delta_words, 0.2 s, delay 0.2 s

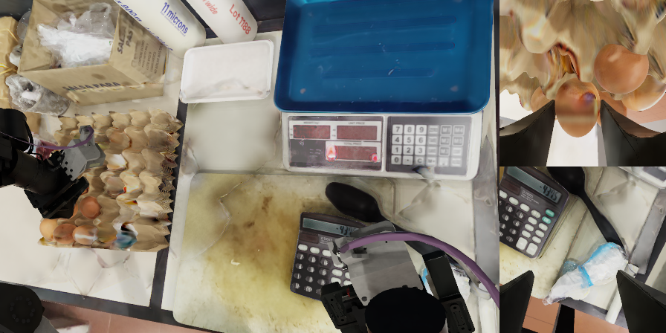R -33 555 -34, -19 76 62, 96 0 29, 81. L -663 637 115, -13 99 -10, 67 2 -75, 44. Camera 744, -36 90 23, 93 37 0

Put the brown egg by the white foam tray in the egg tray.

R right 0 close 1 L right 1 down 4 near 5 tipnear 1 close 12
